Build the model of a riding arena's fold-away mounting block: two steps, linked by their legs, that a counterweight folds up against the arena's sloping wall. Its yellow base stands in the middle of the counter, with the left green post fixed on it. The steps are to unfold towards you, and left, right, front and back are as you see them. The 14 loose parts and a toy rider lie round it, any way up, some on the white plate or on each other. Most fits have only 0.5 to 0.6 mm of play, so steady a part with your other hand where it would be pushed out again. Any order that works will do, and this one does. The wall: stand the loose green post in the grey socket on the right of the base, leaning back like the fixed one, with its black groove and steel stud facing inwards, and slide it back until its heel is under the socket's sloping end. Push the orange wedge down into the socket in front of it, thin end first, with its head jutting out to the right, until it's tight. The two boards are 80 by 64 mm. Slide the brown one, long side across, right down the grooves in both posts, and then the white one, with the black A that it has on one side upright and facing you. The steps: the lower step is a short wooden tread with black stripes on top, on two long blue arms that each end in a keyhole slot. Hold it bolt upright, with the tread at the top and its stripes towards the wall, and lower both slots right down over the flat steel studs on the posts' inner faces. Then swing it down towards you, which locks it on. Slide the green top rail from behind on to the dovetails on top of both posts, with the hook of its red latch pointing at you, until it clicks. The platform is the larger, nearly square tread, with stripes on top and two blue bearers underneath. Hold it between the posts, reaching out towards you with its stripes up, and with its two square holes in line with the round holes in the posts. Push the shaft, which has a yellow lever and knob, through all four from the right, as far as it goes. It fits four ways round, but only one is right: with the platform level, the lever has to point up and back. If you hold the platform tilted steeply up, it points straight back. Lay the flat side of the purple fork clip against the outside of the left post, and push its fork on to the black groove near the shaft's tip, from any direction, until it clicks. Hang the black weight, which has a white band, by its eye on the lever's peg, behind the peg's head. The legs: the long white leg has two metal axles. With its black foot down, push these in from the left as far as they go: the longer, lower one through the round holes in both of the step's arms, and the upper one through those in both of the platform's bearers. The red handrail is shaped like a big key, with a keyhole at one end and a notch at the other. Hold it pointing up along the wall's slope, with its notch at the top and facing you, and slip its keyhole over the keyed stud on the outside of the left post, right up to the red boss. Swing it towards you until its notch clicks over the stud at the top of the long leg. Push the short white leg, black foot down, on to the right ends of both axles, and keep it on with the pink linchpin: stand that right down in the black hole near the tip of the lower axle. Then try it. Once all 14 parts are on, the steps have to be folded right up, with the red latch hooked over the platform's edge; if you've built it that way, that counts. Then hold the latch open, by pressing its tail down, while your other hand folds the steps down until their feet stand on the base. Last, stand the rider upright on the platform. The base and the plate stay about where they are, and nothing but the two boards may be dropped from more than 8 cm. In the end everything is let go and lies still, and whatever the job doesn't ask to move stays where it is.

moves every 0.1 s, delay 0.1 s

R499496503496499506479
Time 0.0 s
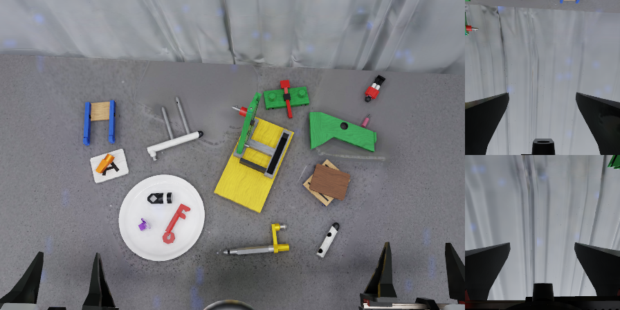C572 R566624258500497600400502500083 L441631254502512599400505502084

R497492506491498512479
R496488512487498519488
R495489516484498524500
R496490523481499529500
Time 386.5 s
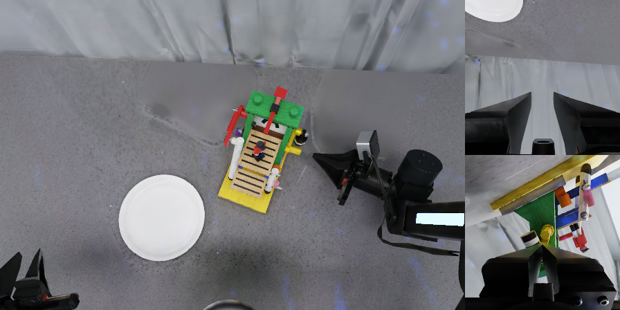C572 R544668304414518548449457425000 L430625253488560579401500485027

R512449506495518488500
R514444502492523486500
R516444489491526484500
R519450477490527484500
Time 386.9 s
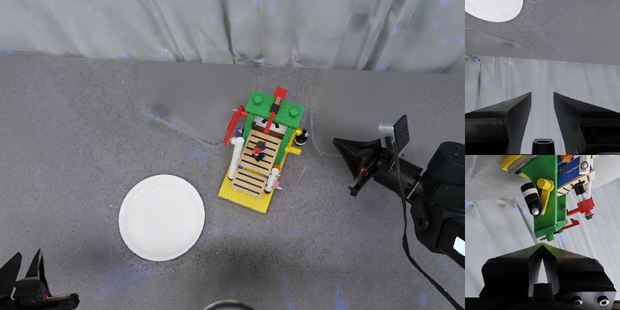C572 R548644305433533566426466442000 L430625253488560579401500485027

R522460461490527485500
R524467452490527485500
R526477445491526486500
R527483441492525486500
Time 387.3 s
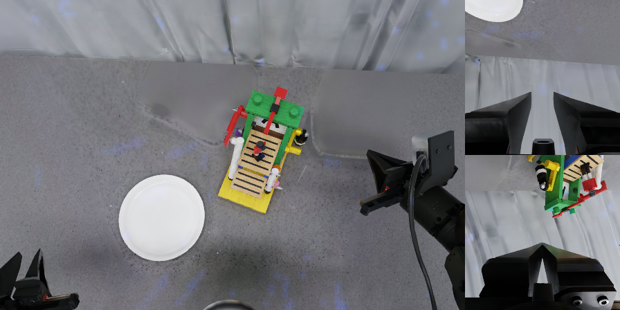C572 R556628289464549580407480471000 L430625253488560579401500485027

R526492442493523487500
R525495445494520489500
R522500453495517491500
R519501459496515492500
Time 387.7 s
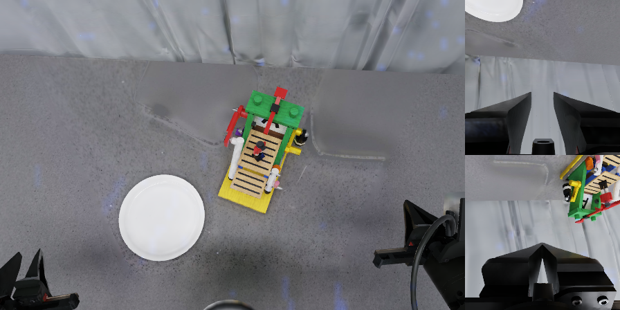C572 R565625268492557582400494495000 L430625253488560579401500485027

R516502469498512493500
R513501475499509495500
R508500486500506497500
R505498495500503499500
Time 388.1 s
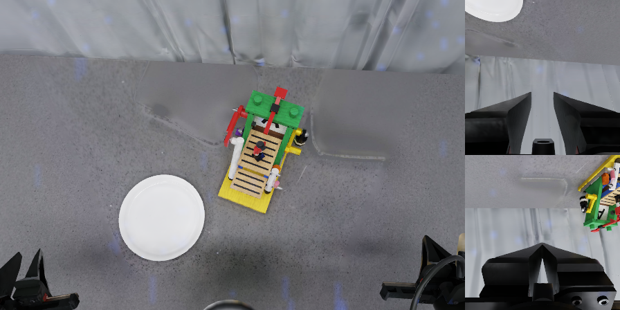C572 R569626259504559581400501505000 L430625253488560579401500485027

R503498499
R503497500
R501496501
R501496501
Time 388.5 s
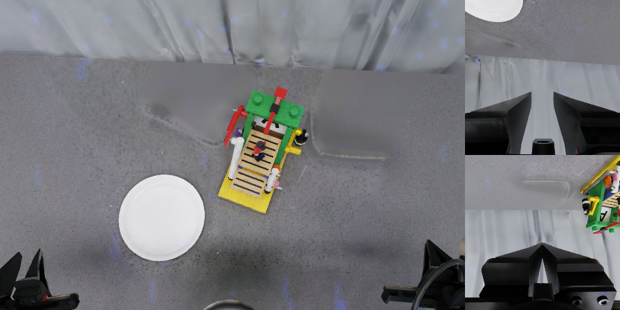C572 R570626259505560580400501506000 L430625253488560579401500485027

R501497501
R501498500
R501498500
R501498500
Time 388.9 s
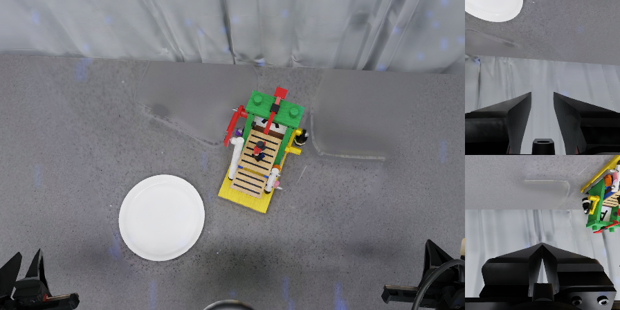C572 R570626259505559580400501506000 L430625253488560579401500485027

hold
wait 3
R500500500500501500540 L500500500500500500540
R500500500500500500540 L500500500500500500540
R500500500500500500540 L500500500500500500540
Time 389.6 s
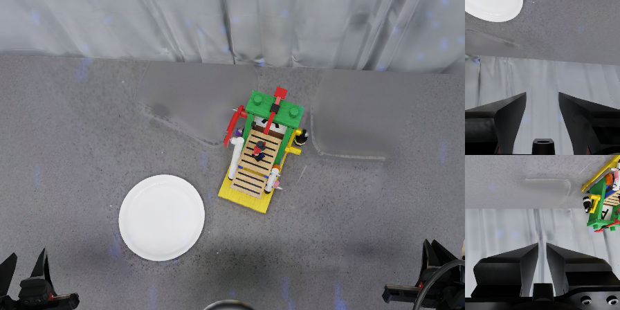C572 R570626259506559581400501507030 L430625253488560579401500485059

R500500500500500500540 L500500500500500500524
R499500501500500500540 L500500500500500500512
R499500501500500500525
R500500500500500500509
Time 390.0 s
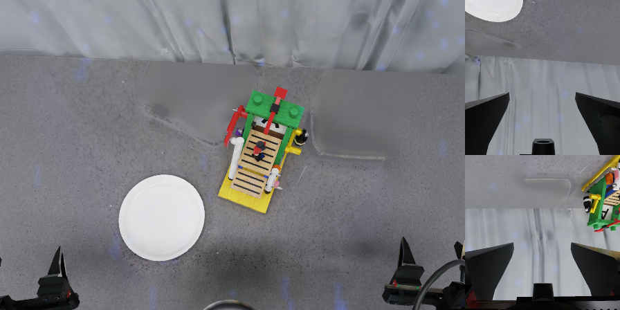C572 R570625259506559581400501507081 L430625253488560579401500485083

hold
hold
hold
hold
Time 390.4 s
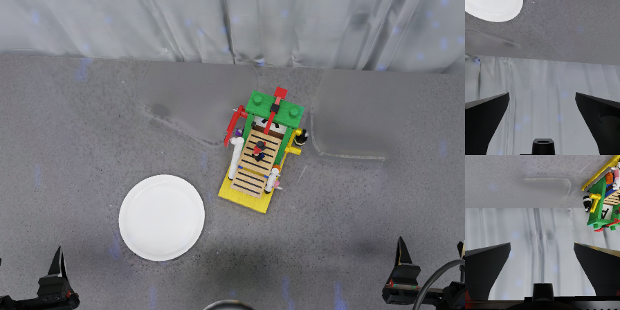C572 R570625259506559581400501507082 L430625253488560579401500485083

hold
hold
hold
hold
